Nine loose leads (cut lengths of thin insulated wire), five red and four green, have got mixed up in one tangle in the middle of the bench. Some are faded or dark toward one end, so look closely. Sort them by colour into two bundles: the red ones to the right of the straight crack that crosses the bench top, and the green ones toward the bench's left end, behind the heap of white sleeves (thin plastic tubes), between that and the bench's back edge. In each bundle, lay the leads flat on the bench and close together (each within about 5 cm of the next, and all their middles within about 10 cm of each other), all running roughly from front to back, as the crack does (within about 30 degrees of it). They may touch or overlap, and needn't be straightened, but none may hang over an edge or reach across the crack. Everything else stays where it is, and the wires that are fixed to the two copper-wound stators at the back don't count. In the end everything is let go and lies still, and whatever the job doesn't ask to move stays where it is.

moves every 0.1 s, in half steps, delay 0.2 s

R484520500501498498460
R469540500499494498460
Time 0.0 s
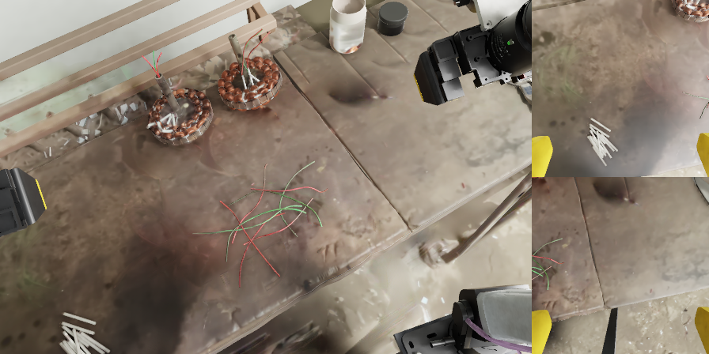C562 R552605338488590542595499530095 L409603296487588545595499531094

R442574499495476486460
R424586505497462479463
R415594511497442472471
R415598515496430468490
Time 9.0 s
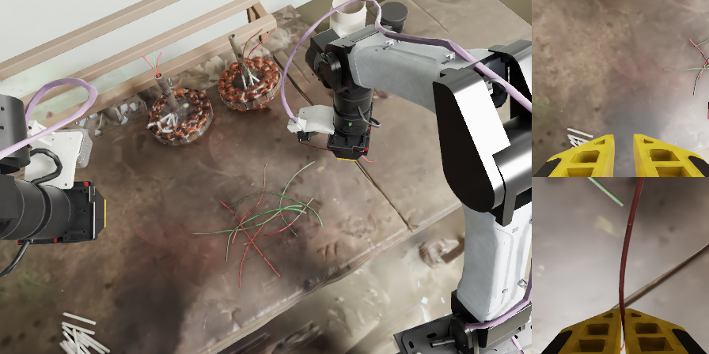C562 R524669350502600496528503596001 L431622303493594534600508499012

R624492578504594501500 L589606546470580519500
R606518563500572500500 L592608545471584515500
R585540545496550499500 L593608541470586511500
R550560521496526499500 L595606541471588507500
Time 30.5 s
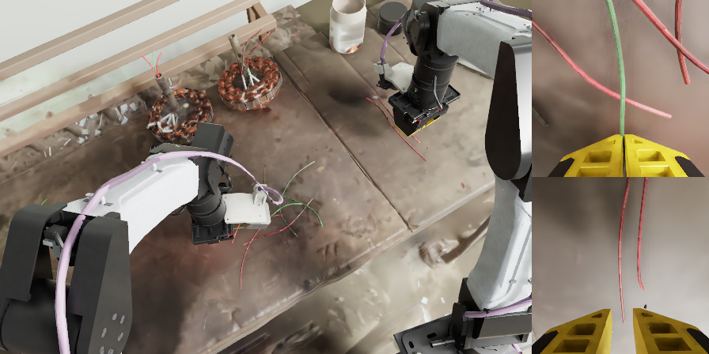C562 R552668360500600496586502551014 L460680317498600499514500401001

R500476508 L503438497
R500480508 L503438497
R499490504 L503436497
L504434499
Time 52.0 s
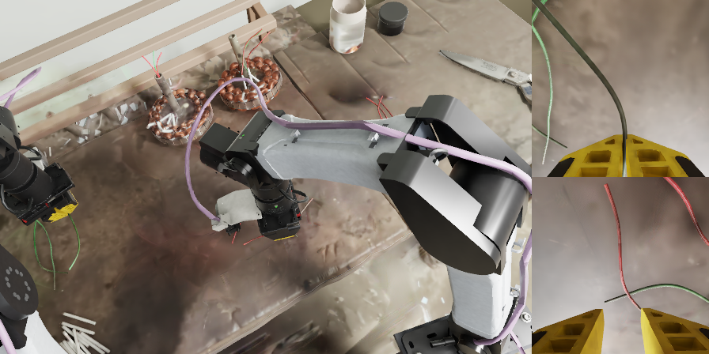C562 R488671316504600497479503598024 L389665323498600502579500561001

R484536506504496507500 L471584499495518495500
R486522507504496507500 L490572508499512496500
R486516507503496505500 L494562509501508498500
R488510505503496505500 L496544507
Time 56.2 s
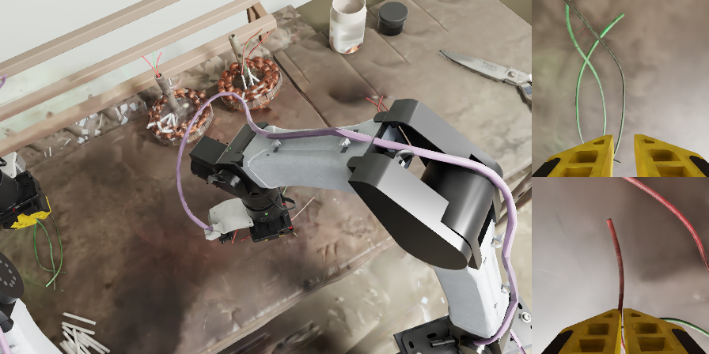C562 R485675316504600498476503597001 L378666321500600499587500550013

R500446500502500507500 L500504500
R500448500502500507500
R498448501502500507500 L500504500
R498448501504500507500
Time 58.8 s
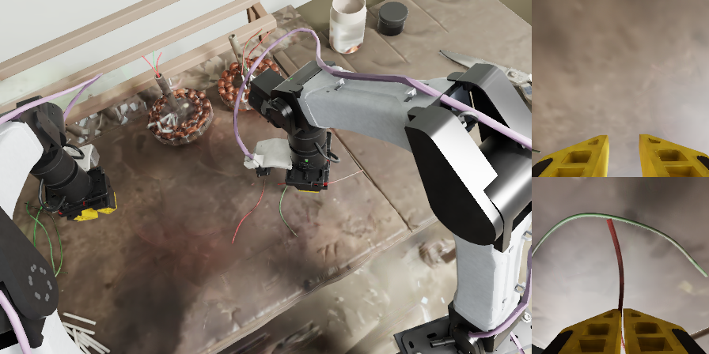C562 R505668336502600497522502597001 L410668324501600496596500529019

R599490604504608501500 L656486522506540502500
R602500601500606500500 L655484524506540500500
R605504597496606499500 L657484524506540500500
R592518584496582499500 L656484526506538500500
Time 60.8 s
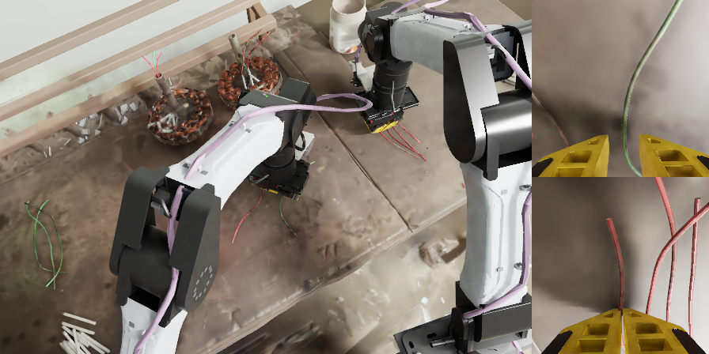C562 R539678369500600499595501531001 L490679335500600501592500461019

L499516498498496501500
L499512498
L498506499
L498504499
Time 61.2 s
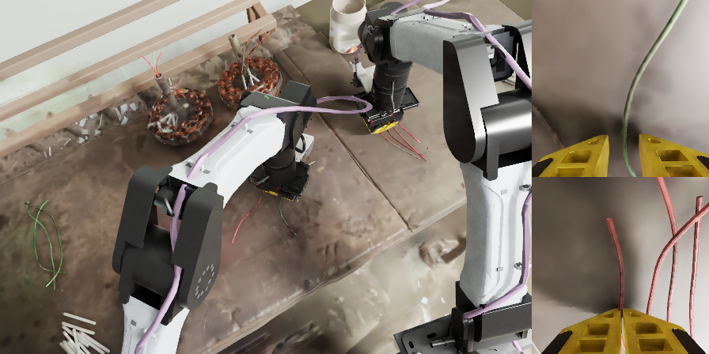C562 R539679369500600498595501531001 L490680335499600500592500461019

L498504499
L500504500
L498504499
L498504499
L498504499
L498504499
L500504500
hold
L500504500
R500498500500500500514 L500504500500500500494
R500496500500500500514 L500506500498500499494
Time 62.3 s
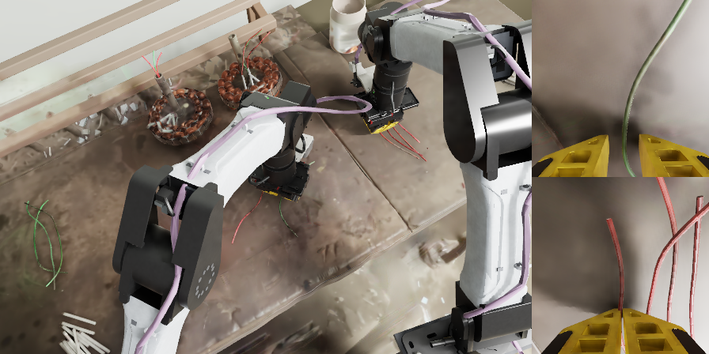C562 R539679368500600498595501531001 L490681335499600500593500462019

R500482500500500500510 L498506499498500499490
R500468500 L499506498498500501492
R499442502 L497506497498500501494
R498416506 L497506495498500501495
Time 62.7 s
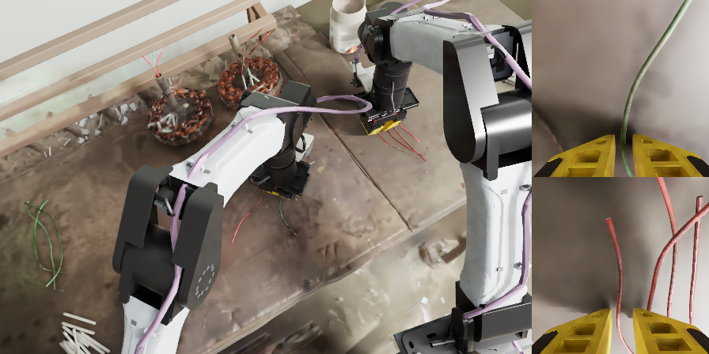C562 R539679368500600498595501531014 L490681335500600500593500462009

R497410510 L497508495
R498414506 L497508495
R500434500 L497494495
R501452498 L497482495
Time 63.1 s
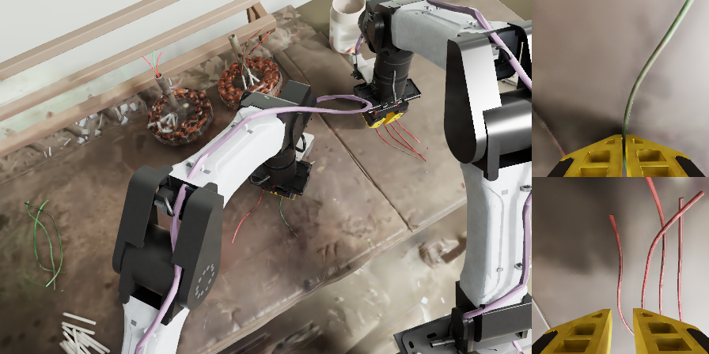C562 R539672369500600497595501531014 L490681335500600501593500462001

R500462500 L497464495498500501504
R499466504 L497452495
R498466508506500500500 L499442498
R497468510508500500500 L499436502
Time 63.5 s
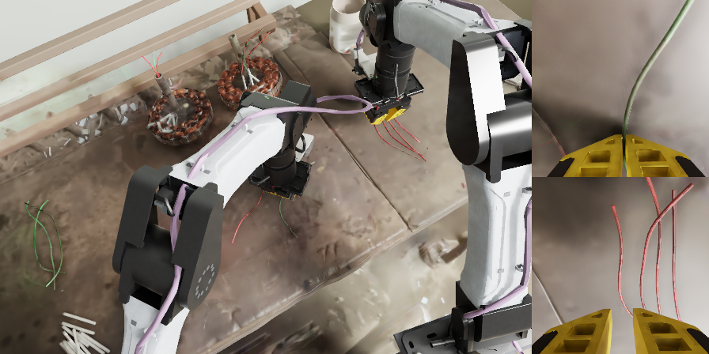C562 R539669368500600495595501531014 L490680335500600500593500462001

R498476508506500502500 L500440500
R499490502 L500444500
L500442500
R500506500 L501440502
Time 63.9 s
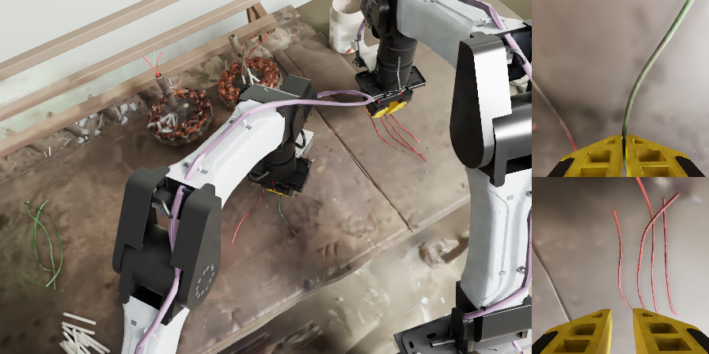C562 R539665369500600499595501531014 L490677334499600498593500462001

R500506500 L501438504
R500506500 L501438502
R500506500 L501442502
R500504500 L499448502
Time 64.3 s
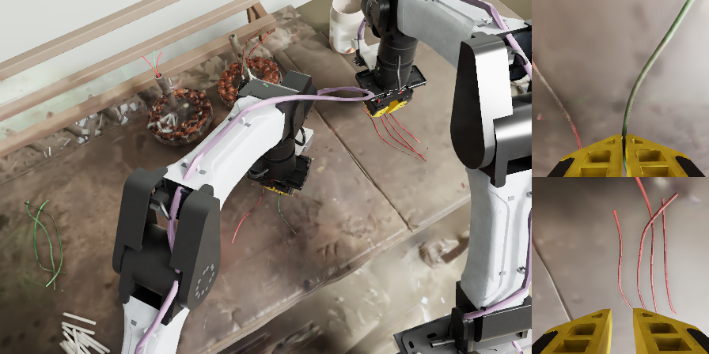C562 R539664369500600499595501531014 L490675334499600498593500462001

R500504500 L499452502
R500504500 L501452502
R500504500 L501452504
R500504500 L503452505
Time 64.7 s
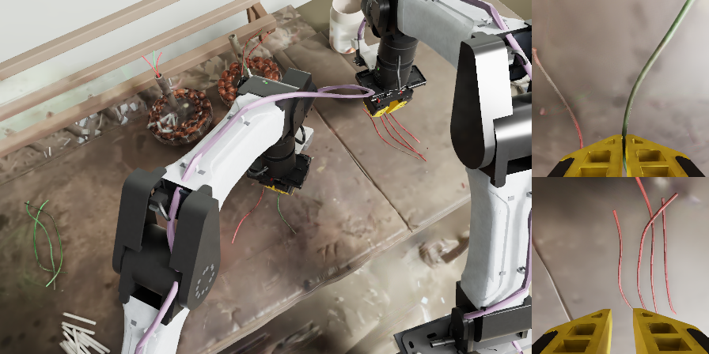C562 R539664369500600499595501531014 L490674334498600497593500462001

R500504500 L503456505505500497500
R500504500 L501462504
R500504500 L501472502
R500504500 L500486500
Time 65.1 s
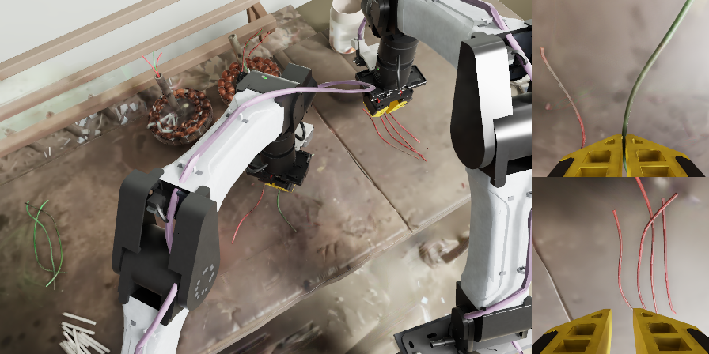C562 R539664369500600499595501531014 L490670335499600498593500462001

R500504500
L500504500
R500504500 L500506500
L500506500
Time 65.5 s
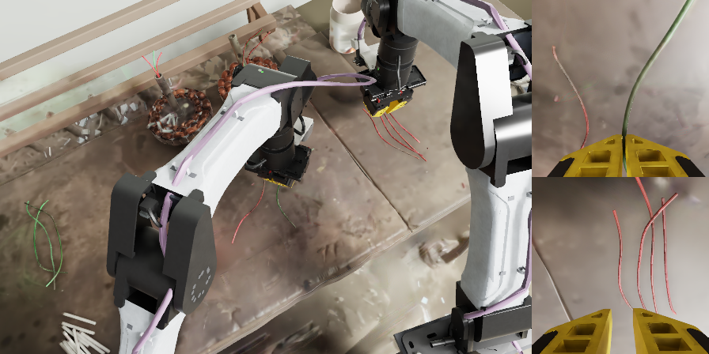C562 R539664369500600499595501531014 L490667335499600499593500462001

L499506502
L499506502
L500506500
L500504500
L500504500
L500504500
L500504500
R500500500500500500511 L470504496
R500500500500500500511 L440504493500498500500
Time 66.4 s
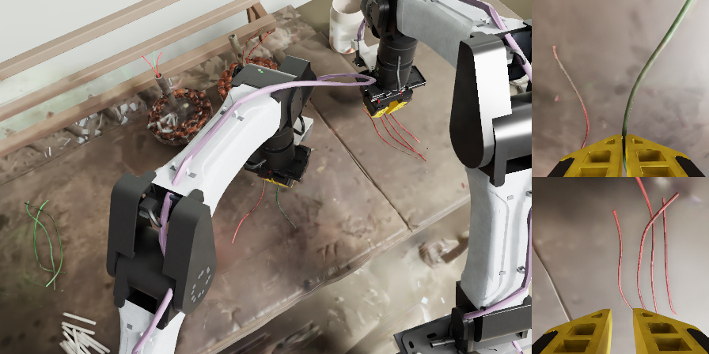C562 R539665369500600498595501531014 L490667335499600499593500463001

R479500486500502500506 L392502486500488500500
R456502472500506500500 L362488489504482499500
R417502445500524500500 L351478492511474497500
R390500424500542500500 L349480494511470497500
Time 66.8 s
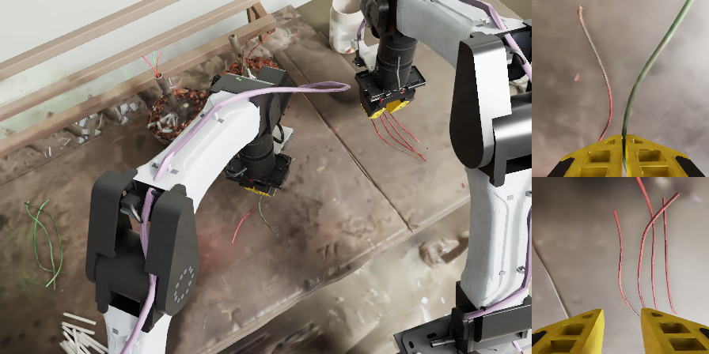C562 R538665369500600498595501531024 L478670331498600494595500468001

R375488418504564499500 L351486492511468499500
R371476423510580501500 L353494493508466500500
R374474428512592503500 L352498488506466500500
R379480425510596503500 L351496486506466500500
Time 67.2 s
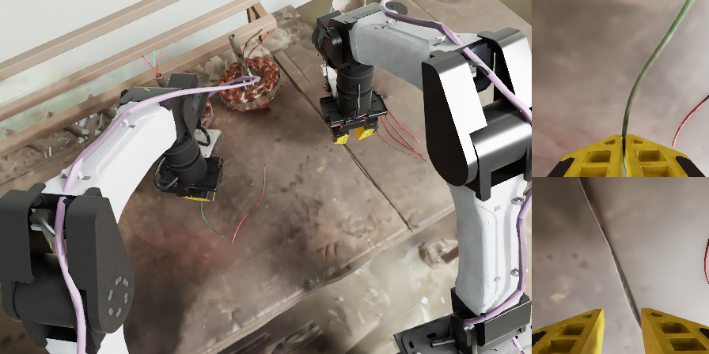C562 R520669356502600494599499517024 L451667329500600496599500489001

R379484423508600502500 L349494484506466500500
R380486421506600502500 L349492484506466502500
R379490423506598502500 L350492482504468501500
R376494427505596503500 L352492482504468501500
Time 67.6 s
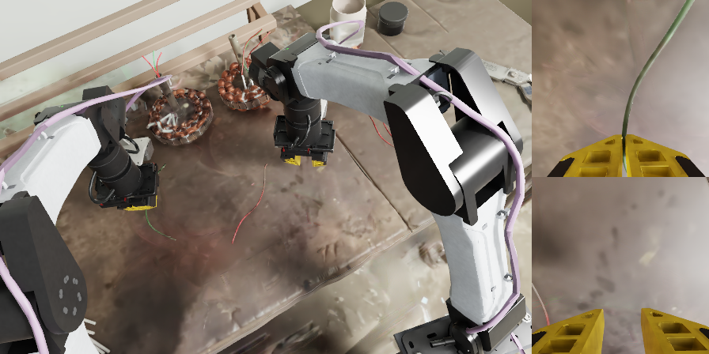C562 R499668344502600497598497478024 L424668325500600497599500513001

R399520436502578501500 L349496486504470501500
R423542445499562498500 L349508484500474500500
R459560467499542498500 L375536480494484498500
R479568486500528500500 L400554480491494496500
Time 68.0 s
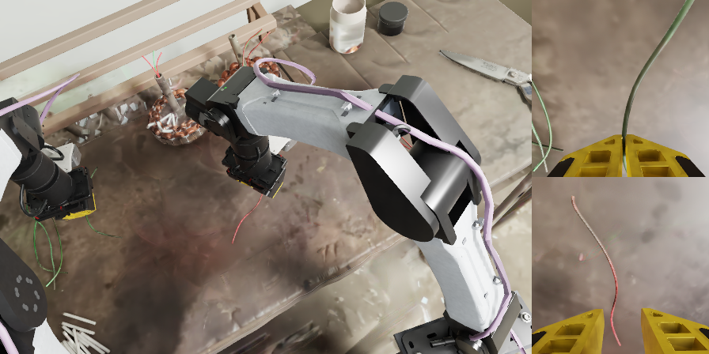C562 R479668332500600500584500445024 L397665323499600502594500535001

R494554500502518501500 L448570486491502496500
R500546500502510501500 L476580496495506497500
R502536501500506500500 L498568501496508499500
R504530499 L501558502498508499500
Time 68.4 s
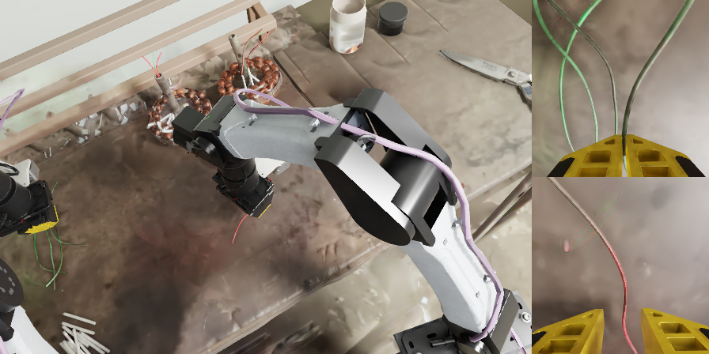C562 R475676329501600499576499435024 L381671319500600500590500544001

R507522498 L503542505498506499500
R507518496 L503530505
R510514494 L504526501
R510512494 L506524500497504497500
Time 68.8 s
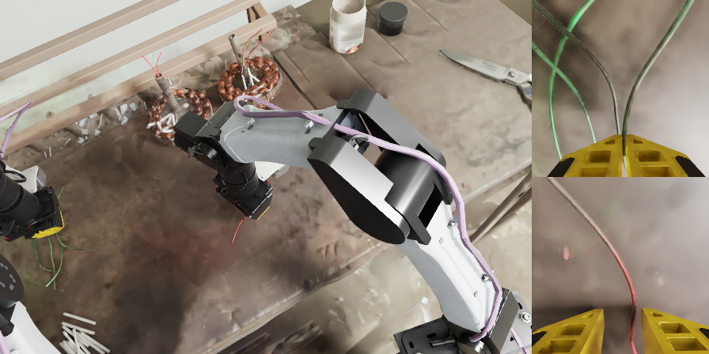C562 R474679329500600500575500434024 L380676320500600500591500542001

R510512492 L506524500497504497500
R512512493 L507524498497504497500
R510510494 L507522498496504499500
R507506498 L507514498
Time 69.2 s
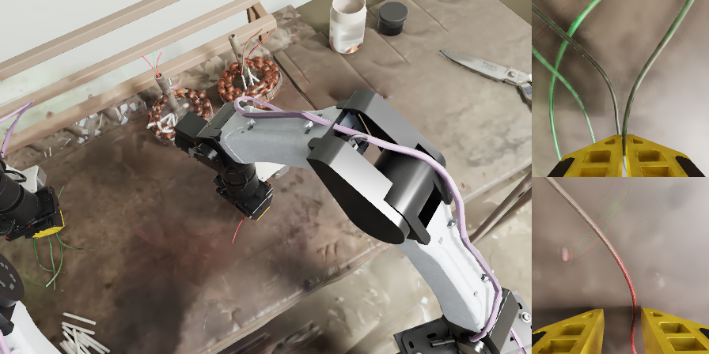C562 R474680329500600500575500434024 L380677320500600500591500542001

R505504497 L504506501
R505504497
R505504497
R505504497
